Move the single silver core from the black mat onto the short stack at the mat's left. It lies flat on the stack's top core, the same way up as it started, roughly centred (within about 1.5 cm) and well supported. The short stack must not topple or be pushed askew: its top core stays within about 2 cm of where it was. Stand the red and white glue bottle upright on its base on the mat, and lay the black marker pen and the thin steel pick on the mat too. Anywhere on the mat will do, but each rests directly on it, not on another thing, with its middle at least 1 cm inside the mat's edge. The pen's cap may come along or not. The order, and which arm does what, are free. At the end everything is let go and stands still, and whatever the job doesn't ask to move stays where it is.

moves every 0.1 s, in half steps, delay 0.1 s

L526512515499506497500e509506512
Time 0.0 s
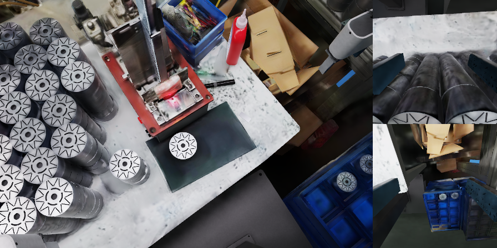C573 R596676345499600500589501546094e643637321 L421666228505600498415503447094e401631184

L594536553500518488500e533516547
L672564577498532478500e562530574
L716574574499538474500e582534583
L710562552499534477500e582530574
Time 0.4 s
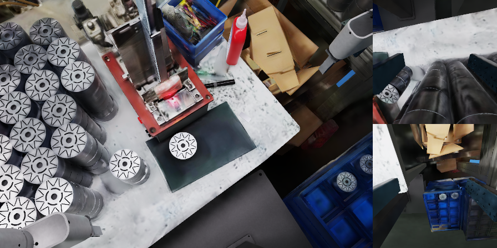C573 R596676345499600500589501546094e643637321 L445676238515599495409512460094e408634192

L644536529499524486500e559518550
L559510513500510496500e526504524
L511498509
L501496507
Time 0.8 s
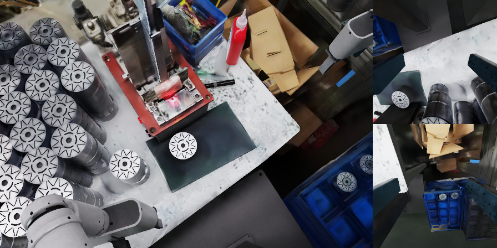C573 R596676345499600500589501546094e643637321 L470684241524597490406521473094e419638201

L499496506
L499496506
L499496506
L500496504
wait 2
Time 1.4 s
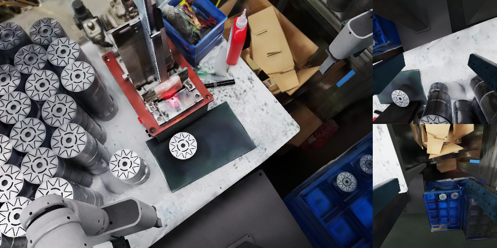C573 R596676345499600500589501546094e643637321 L470683242524597490406520473094e419638201

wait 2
L508508514e506500506
L533526551505498503500e526498526
L559548595513498510500e554496551
L575564627520500518500e577490567
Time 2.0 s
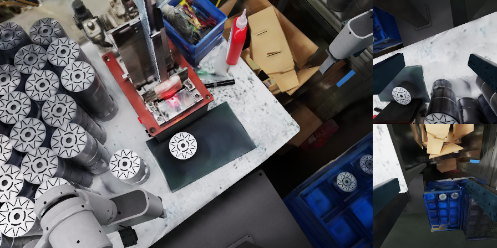C573 R596676345499600500589501546094e643637321 L474687250522597494406519472094e424638205

L580568647528504523500e593486571
L577560652535510527500e600482566
L567540641537512528500e597480555
L554518616534514526500e580482541
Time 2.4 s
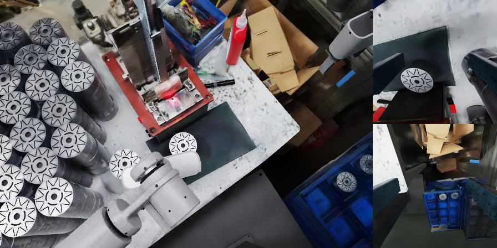C573 R596676345499600500589501546094e643637321 L490701280505599514403508479094e441635218

L533506572522510517500e552486522
L515500527509504505500e520494509
L504500505
hold
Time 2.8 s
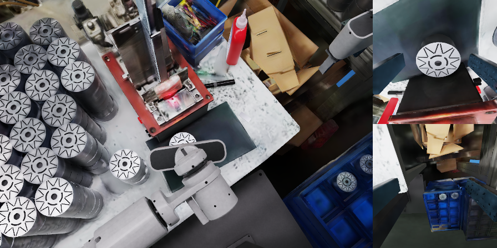C573 R596676345499600500589501546094e643637321 L497702292497596527401501486094e451633223

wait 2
L496508507
L494518515
L495516513
L498516508
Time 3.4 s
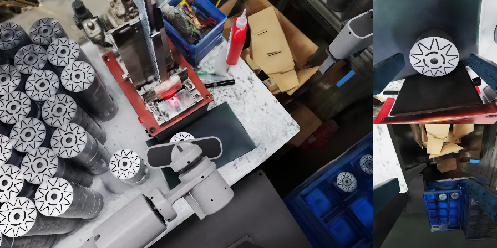C573 R596676345499600500589501546094e643637321 L494704295496596528401501484094e451633223

L501518507e500490504
L501518507e499488506
L499516506
L499514506
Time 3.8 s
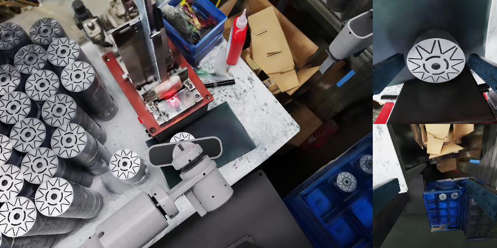C573 R596676345499600500589501546094e643637321 L495708296497596527401501485094e452632224

L500514504
L500512504
L501508503
L500504500500500500460e497490505
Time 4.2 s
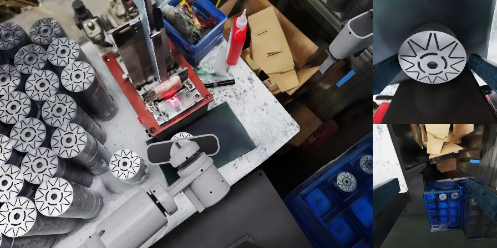C573 R596676345499600500589501546094e643637321 L494710298496596528401501484094e452632224

L500500500500500500460e497488505
L499498502500500500460
L500500500500500500460
L500500500500500500460
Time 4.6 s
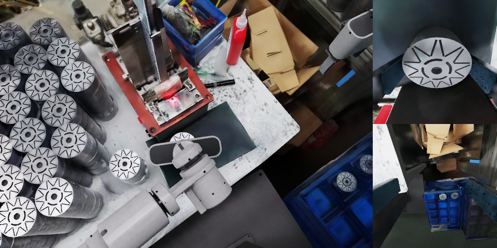C573 R596676345499600500589501546094e643637321 L495711297497596527401501486077e452631225

L500500500500500500460
L502488497
L502478492
L502474492
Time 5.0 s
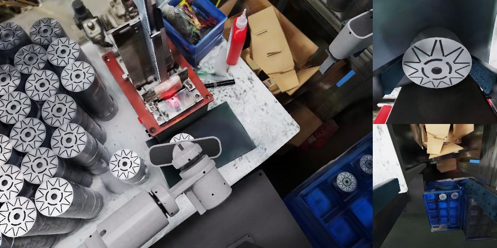C573 R596676345499600500589501546094e643637321 L495710296496596527401500485077e452631225

L502472492
L503482495
L500494500e495488504
Le497490505
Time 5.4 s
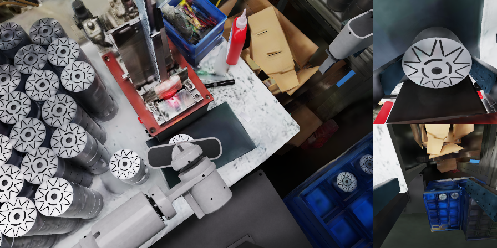C573 R596676345499600500589501546094e643637321 L494706294496596526401500485077e450630225

hold
hold
hold
L497484494498504499490e492498498
L483446477498510496490e466500490
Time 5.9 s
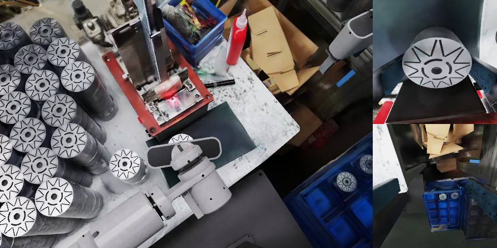C573 R596676345499600500589501546094e643637321 L494706294496596526401500485077e448629225

L463400460498514495490e440502480
L438374456503516495490e429504471
L427378459506514497490e433504469
L444418473507508499490e456502477
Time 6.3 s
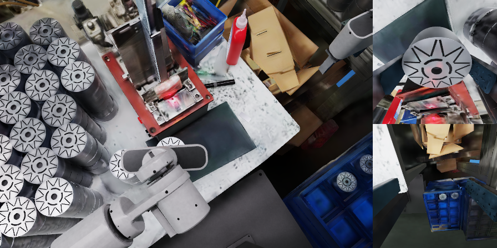C573 R596676345499600500589501546094e643637321 L486685286503596527400504497077e439629221

L476468489e483502490
L497494498
hold
hold
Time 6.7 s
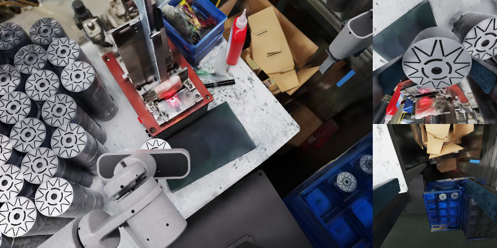C573 R596676345499600500589501546094e643637321 L480678284503596529400504498077e433630218

hold
L457498494499490502490e482504487
L376498480495472504490e455512465
L356500474494468506490e449514460
L425500483497484505490e473506478
L486500497
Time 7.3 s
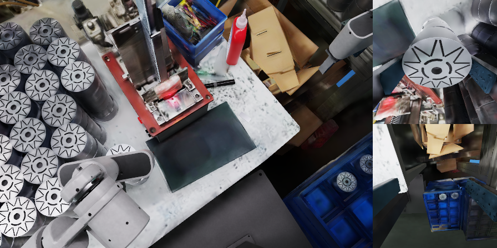C573 R596676345499600500589501546094e643637321 L460677280495596526401500483077e426631213

hold
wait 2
L501510498
L500520496
L498522495
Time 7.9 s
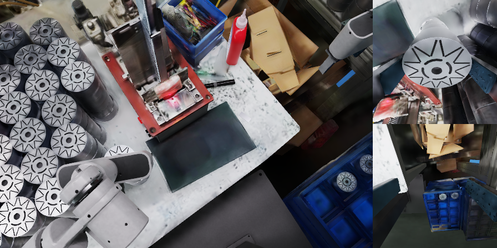C573 R596676345499600500589501546094e643637321 L460679280495596526401500483077e426632213

L499518497
L500514500
L500508500500498500514
L500502500500500500512
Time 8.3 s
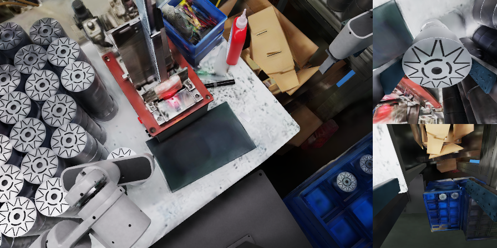C573 R596676345499600500589501546094e643637321 L460682279495596526401500483077e426634211

L499500502500500500509
hold
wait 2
L500490496
L502478492
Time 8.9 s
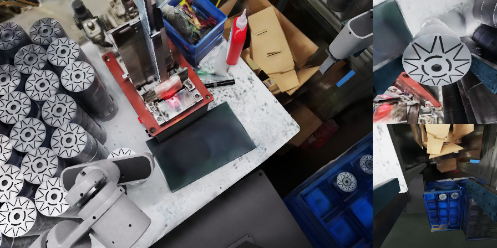C573 R596676345499600500589501546094e643637321 L460681280495596527402500483088e426634211

L504472493
L504472493
L503472495
L503474495
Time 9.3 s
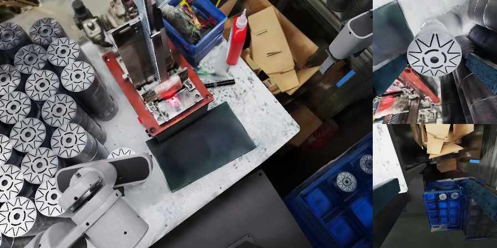C573 R596676345499600500589501546094e643637321 L460676279494596527402499482088e426632213

L502482497
L501494498
hold
hold
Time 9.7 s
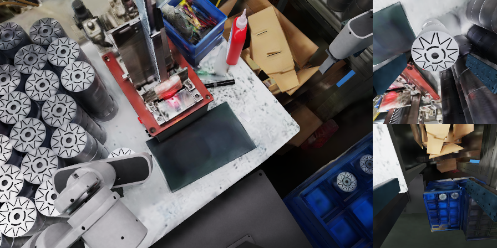C573 R596676345499600500589501546094e643637321 L460673278494596528402499482088e426630214

hold
L502500480496500500500e497500498
L503500430484498500500e491496495
L496496381473498503500e485494494
L484490358469500510500e483492493
L474488372472502514500e485492494
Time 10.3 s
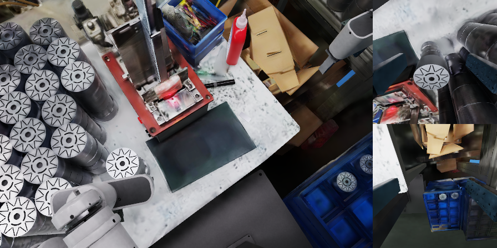C573 R596676345499600500589501546094e643637321 L460672260493599514402495482088e424629213

L474490416482502511500e489494496
L487494465493502505500e495498497
L499498493
hold
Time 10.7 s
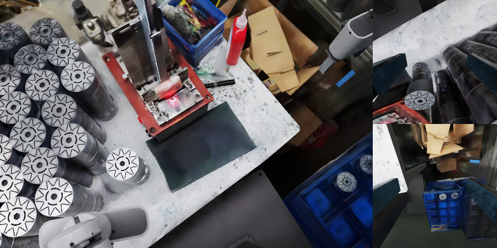C573 R596676345499600500589501546094e643637321 L456670246487599503402488483088e422628212

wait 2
R465496517505496507500e479500500
R377478559519482523500e430498502
R289448596538470535500e376490499
R252414605550464538500e349478490
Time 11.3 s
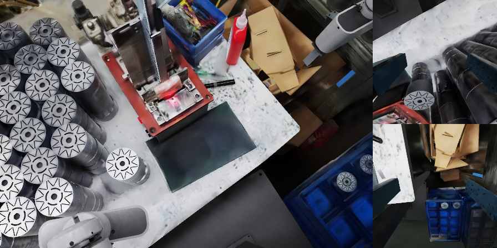C573 R579673354488599510584505554094e634637320 L456670246487599503402487483088e422628212

R275400584549464530500e360472483
R351422549534476517500e404474482
R438466516513492505500e460486493
R489494503
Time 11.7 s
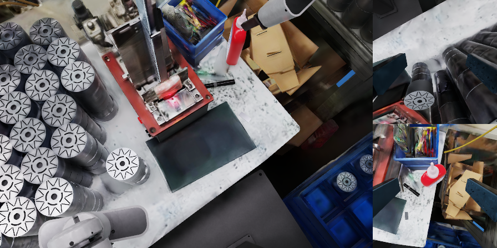C573 R541657368466589532570501572094e610633318 L456670246487599503402487483088e422628212

hold
hold
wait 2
R495510504500500500477
R493520508500500500477
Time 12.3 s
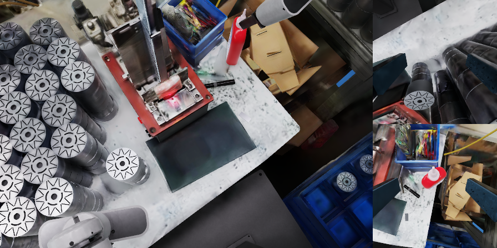C573 R540657369466588532570500572089e609632318 L456670246487599503402487483088e422628212

R491526508500500500487
R491526508
R492526509
R492526509
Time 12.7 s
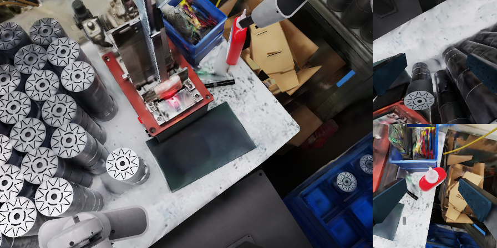C573 R539662371467589532570500571073e609634317 L456670246487599503402487483088e422628212

R493520505
R493520505500500500477
R493522508500500500477
R492526509500500500487
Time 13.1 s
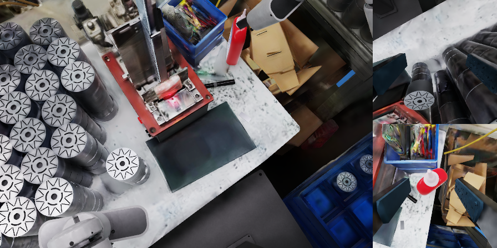C573 R537666372467589533570500571063e609635316 L456670246487599503402487483088e422628212

R491526508
R492524507
R492522507
R492520507
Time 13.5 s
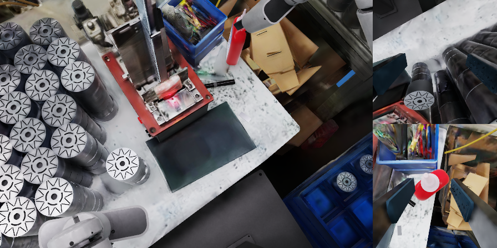C573 R536672374467589533570500571050e609636315 L456670246487599503402487483088e422628212

R495512504
R496508502
R496510502
R499508502500498500460
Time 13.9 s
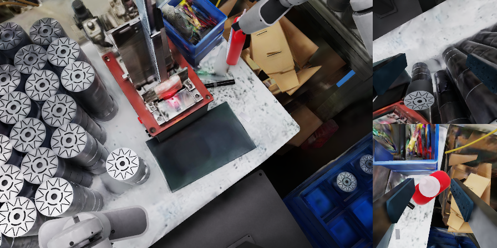C573 R534674375467589533570500571050e608637314 L456670246487599503402487483088e422628212

R500504500500500500460
R500500500500500500460
R500500500500500500473
R500500500500500500473
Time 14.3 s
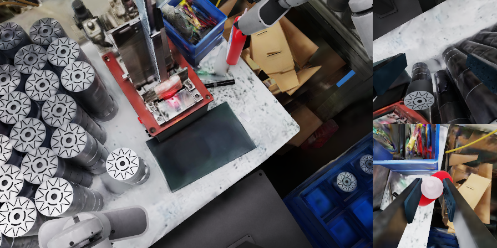C573 R534675375467589532570500572027e608637314 L456670246487599503402487483088e422628212

R500500500500500500473
R499488497
R500476496
R501472494
R500472496
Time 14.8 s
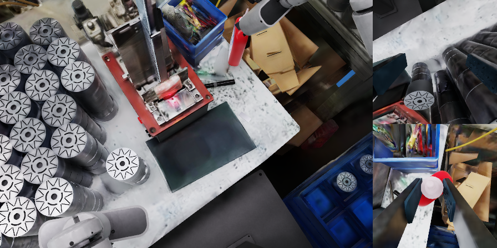C573 R535674374468589532570500572027e608636315 L456670246487599503402487483088e422628212

R500472496
R499478497
R498488499
hold
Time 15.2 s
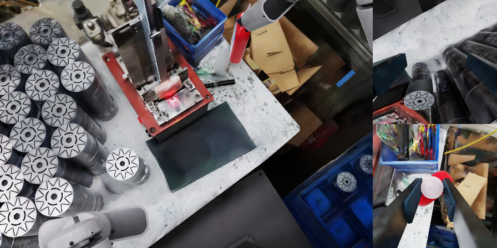C573 R535669374468589532570499571027e607634315 L456670246487599503402487483088e422628212

hold
hold
R468494431496482500490e492502493
R420484273485444494490e471502481
R425484158482414483490e454500472
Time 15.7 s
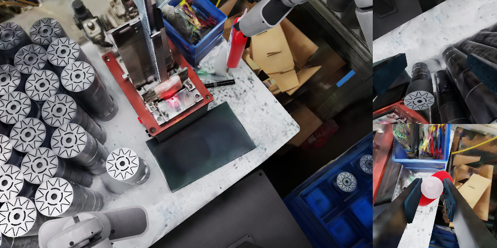C573 R530667361465590526562501579027e606634315 L456670246487599503402487483088e422628212

R469492287491444488490e470498481
R504498380496468491490e483498490
R509498436499482493490e491498495
R501498473499492497490
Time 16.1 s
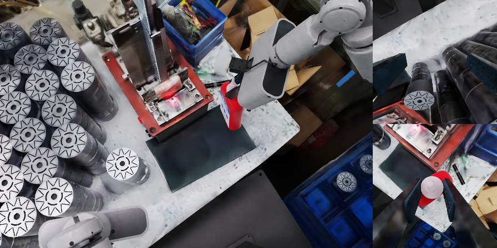C573 R524665319467594506529504596027e601634311 L456670246487599503402487483088e422628212

hold
hold
hold
R467510465502492504490e485508482
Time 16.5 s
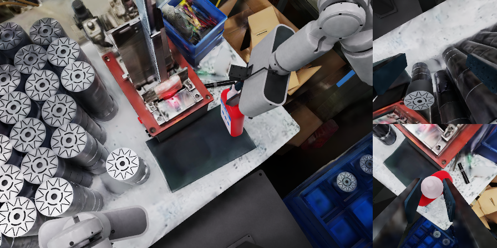C573 R524665317468595505527504596027e599635309 L456670246487599503402487483088e422628212

R398528385506474513490e454524444
R352530315510458524490e435532412
R381512336508464523490e448524425
R449502420503484511490e475510463
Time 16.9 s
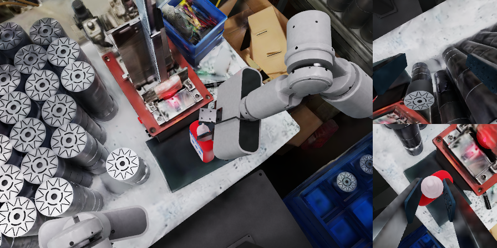C573 R503670292457590502507501600027e592638300 L456670246487599503402487483088e422628212

R490500485
hold
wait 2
R497512501
R493522501
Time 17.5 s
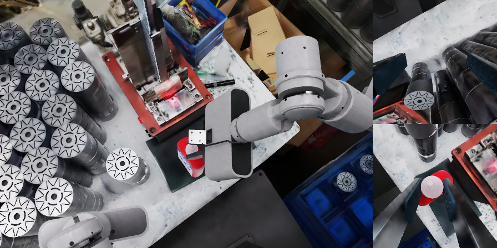C573 R499670286454589501503500600027e589640296 L456670246487599503402487483088e422628212

R495520502
R497514501
R500514500
R500508500500500500517e506496510
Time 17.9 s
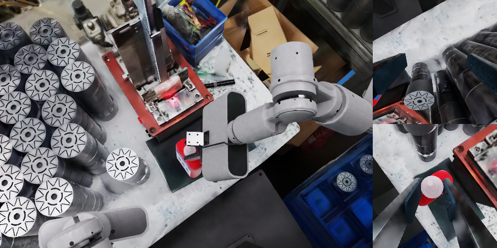C573 R498674286454589501503500600027e590641295 L456670246487599503402487483088e422628212

R500502500500500500517e503492511
R500500500500500500513
hold
hold
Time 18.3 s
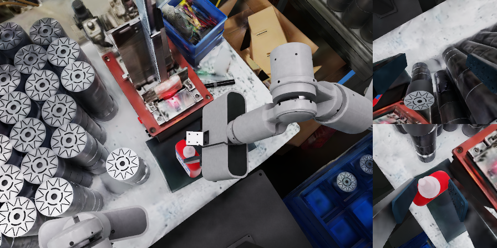C573 R498674287453588502503500600043e591641297 L456670246487599503402487483088e422628212

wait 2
R507492504
R517484507
R518480508
R518480508
R518480508
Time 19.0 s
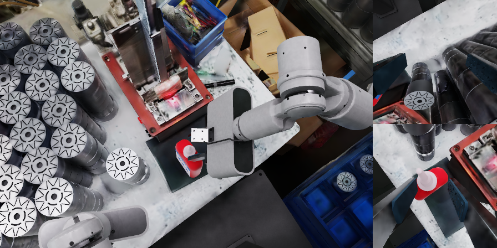C573 R501671288453588501503500600043e592640298 L456670246487599503402487483088e422628212

R518480508e510484524
R518480508500500500494e510482527
R519480511500500500494
R520482509
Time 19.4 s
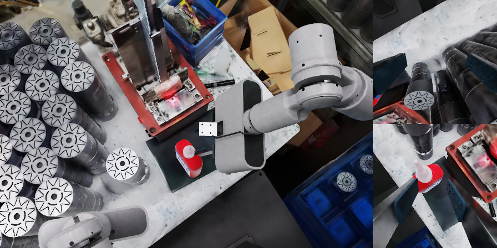C573 R505667290453588501503500600039e593638302 L456670246487599503402487483088e422628212

R518480508
R518480508
R518480508
R510490506
